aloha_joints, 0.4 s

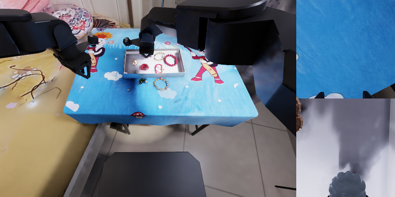R joints -77 -7 105 -27 -56 41 46, 730 31 39, 28 4 -96, 96 -5 28, 20. L joints 87 -54 -104 106 88 18 -73, 523 262 123, 1 0 -100, -57 -82 0, 29. Torso joints 160. Base. Camera 217 26 469, 50 -1 -87, -1 -100 0
[1.513, -0.939, -1.819, 1.841, 1.543, 0.306, -1.278, 0.29, -1.352, -0.117, 1.834, -0.464, -0.973, 0.710, 0.799, 0.20, 0.160, 0.000, 0.000, 0.000]

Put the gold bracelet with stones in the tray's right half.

[1.513, -0.939, -1.819, 1.841, 1.543, 0.306, -1.278, 0.30, -1.348, -0.118, 1.834, -0.463, -0.969, 0.709, 0.797, 0.33, 0.160, 0.000, 0.000, 0.000]
